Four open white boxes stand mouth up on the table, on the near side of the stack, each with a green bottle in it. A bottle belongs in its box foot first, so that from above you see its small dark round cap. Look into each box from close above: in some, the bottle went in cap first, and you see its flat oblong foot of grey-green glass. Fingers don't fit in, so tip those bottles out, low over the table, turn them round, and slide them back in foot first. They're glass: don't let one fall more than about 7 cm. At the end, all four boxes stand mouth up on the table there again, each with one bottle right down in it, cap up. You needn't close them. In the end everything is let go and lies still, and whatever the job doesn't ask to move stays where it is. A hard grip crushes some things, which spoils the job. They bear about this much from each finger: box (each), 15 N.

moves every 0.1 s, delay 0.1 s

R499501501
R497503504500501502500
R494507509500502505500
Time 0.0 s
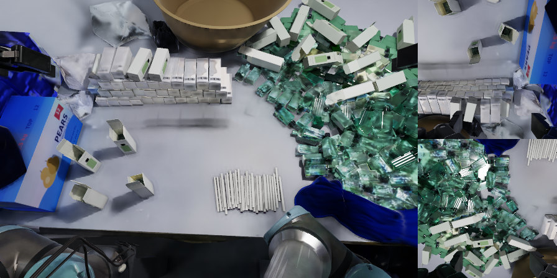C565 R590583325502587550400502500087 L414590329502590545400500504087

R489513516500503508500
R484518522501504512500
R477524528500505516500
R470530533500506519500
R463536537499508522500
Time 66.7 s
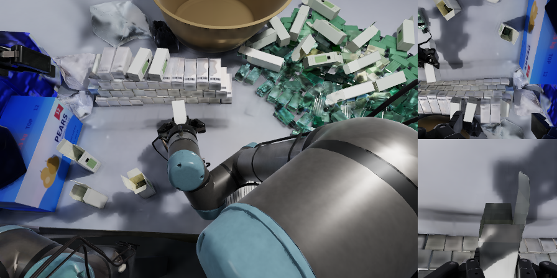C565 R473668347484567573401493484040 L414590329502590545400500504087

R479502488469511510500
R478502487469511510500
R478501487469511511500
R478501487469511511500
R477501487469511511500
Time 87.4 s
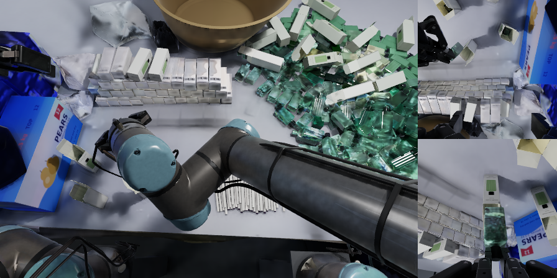C565 R441632323452567557423501436015 L414590329502590545400500504087

R491502514
R491502513
R491502513
R492502512
R493502510
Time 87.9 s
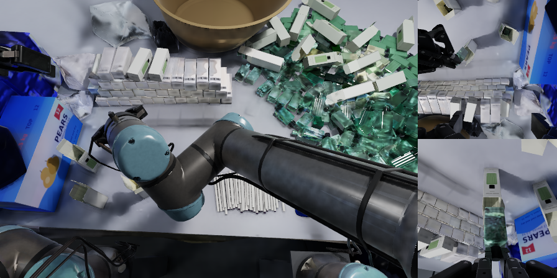C565 R437632327452566557424501435015 L414590329502590545400500504087

R495504508
R496505506
R497507505
R498506505
R498506504
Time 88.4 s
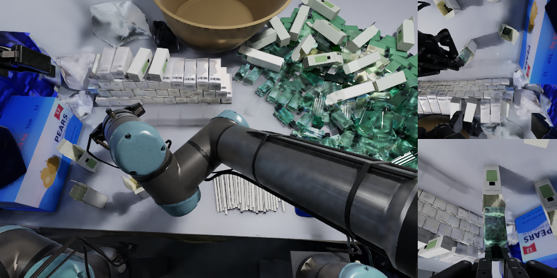C565 R436633329452567557424501435015 L414590329502590545400500504087

R499506503
R499506503
R500507502
R500507502
R500507502
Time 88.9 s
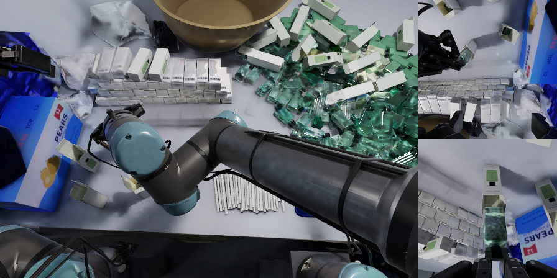C565 R436634330452566557424501435015 L414590329502590545400500504087

R501507502
R501507502
R501506501
R501506501
R501506501
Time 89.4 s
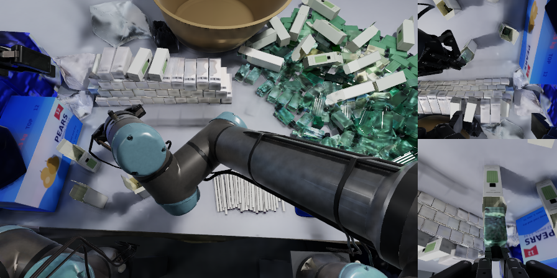C565 R436636330452566557424501435015 L414590329502590545400500504087

R500506501
R500507501
R500507502
R501507501
R501506501
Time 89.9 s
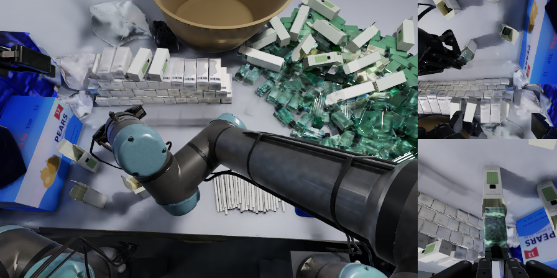C565 R436637330452566557424501435015 L414590329502590545400500504087

R501504501
R501503501
R500503501
R500502501
R500502501
hold
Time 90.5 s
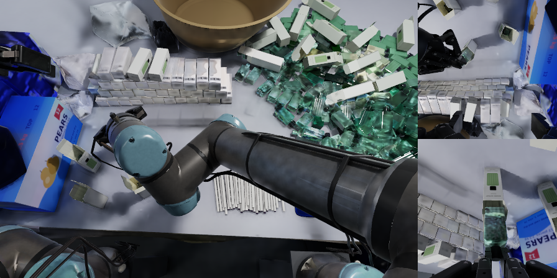C565 R436638330452567557424501435015 L414590329502590545400500504087

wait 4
R501500500
R501501500
R501503500
R501504500
R501507499
R501508499
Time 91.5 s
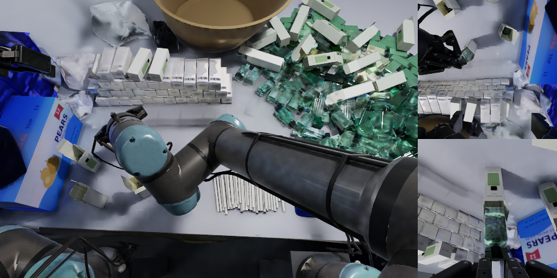C565 R436639330452566557423501436015 L414590329502590545400500504087

R501510499
R501511499
R500516499
R500519499
R500521499
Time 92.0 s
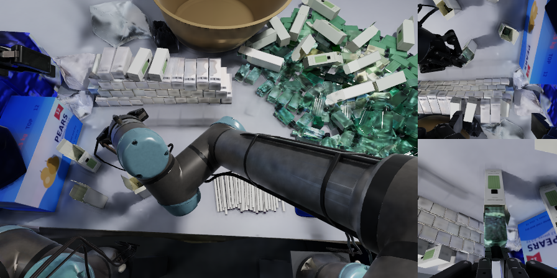C565 R436641330452566558423501436015 L414590329502590545400500504087

R500521499
R500521499
R500520499
R501518499
R501517498
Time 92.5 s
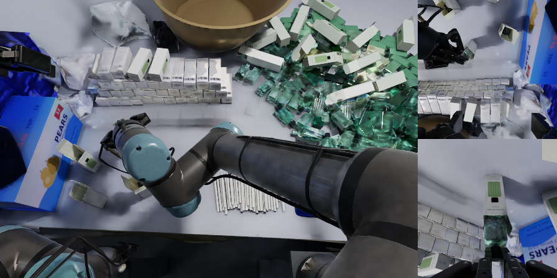C565 R436647331452566558423501436015 L414590329502590545400500504087

R501515498
R501514499
R500512499
R500511499
R500510499
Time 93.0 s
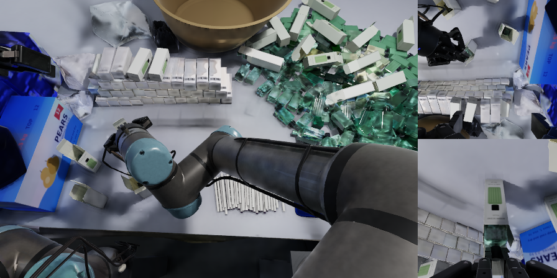C565 R436651331452566558423501436015 L414590329502590545400500504087

R500510499
R500509499
R500508498
R501508498
R501507498
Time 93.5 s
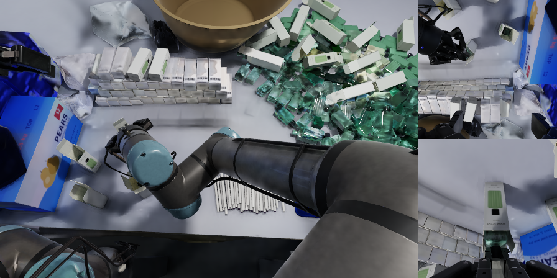C565 R436653331452566558423501436015 L414590329502590545400500504087

R501507498
R500506499
R500506499
R500506499
R500506499
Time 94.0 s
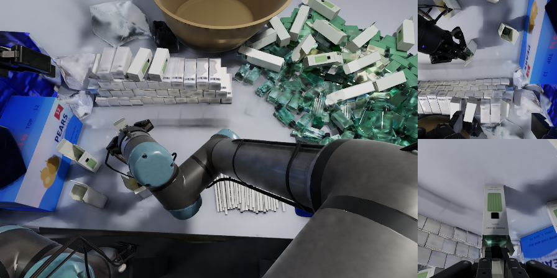C565 R436655331452566558423501436015 L414590329502590545400500504087

R500505499
R500505498
R500505498
R501506498
R501506498
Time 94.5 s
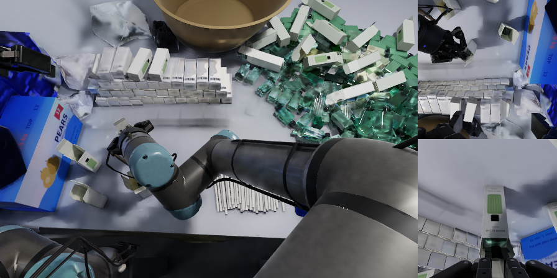C565 R436656331452566558423501436015 L414590329502590545400500504087

R501505499
R500504499
R500503499
R500502499
hold
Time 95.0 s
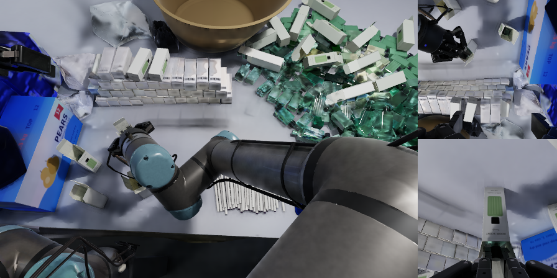C565 R436657331452567557423501436015 L414590329502590545400500504087

hold
hold
R500500499500499500514
R500500499500499501507
R500499500500499501507
R500499500500500501507
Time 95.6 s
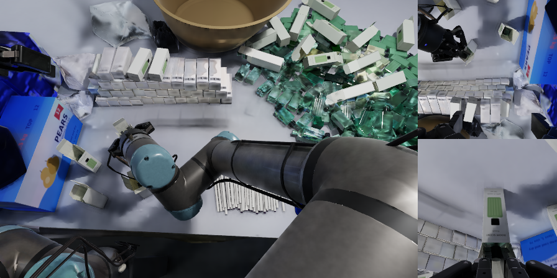C565 R436658330452567557424501435018 L414590329502590545400500504087

hold
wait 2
R500499500
R501493499
R503488497
R504482496
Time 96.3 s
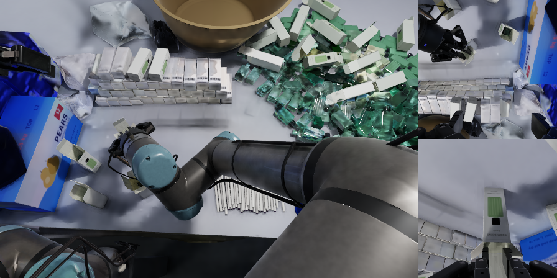C565 R436657330451566557424500435022 L414590329502590545400500504087

R504479495
R504477494
R503482495
R505483493
R507484491
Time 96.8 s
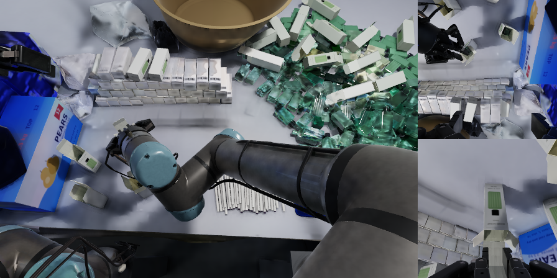C565 R437651329452566557424500435022 L414590329502590545400500504087

R509485489
R511484487
R511484486
R511484486
R512483486
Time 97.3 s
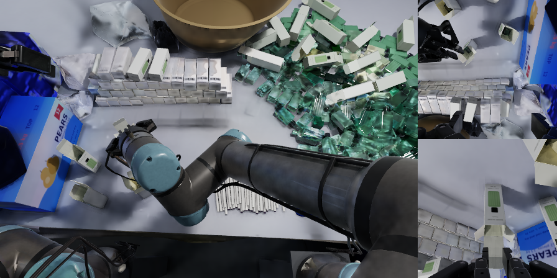C565 R440647326452566557424500435022 L414590329502590545400500504087

R512483486
R512483486
R512484485
R512484485
R511484485
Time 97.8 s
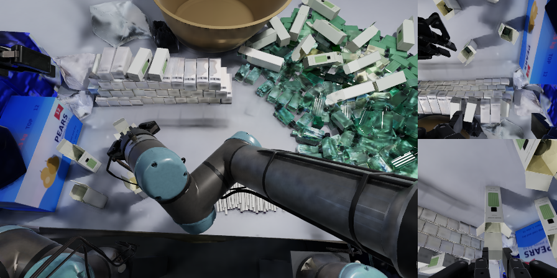C565 R444641321452566557424500435022 L414590329502590545400500504087

R509488489
R506491492
R503495496
R501497498
R501499499
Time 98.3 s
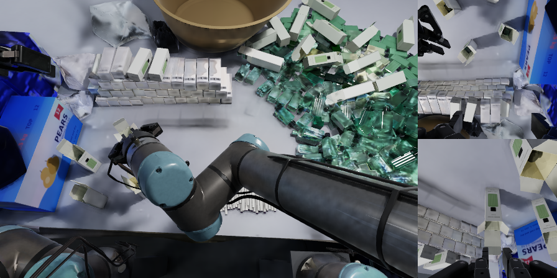C565 R446639319452566557424500435022 L414590329502590545400500504087

hold
hold
hold
hold
hold
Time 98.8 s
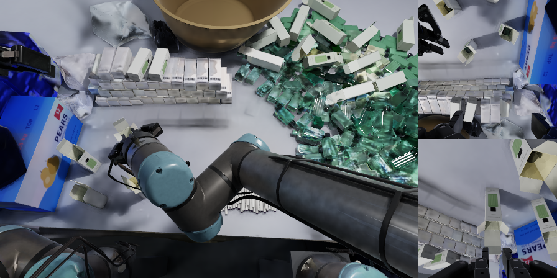C565 R446638319452566557424500435022 L414590329502590545400500504087

hold
hold
hold
hold
hold
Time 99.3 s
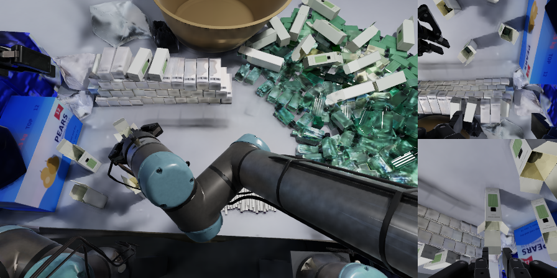C565 R446638319452566557424500435022 L414590329502590545400500504087

hold
hold
hold
hold
hold
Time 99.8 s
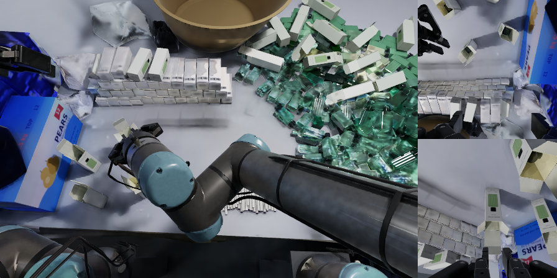C565 R446638319452566557424500435022 L414590329502590545400500504087

done
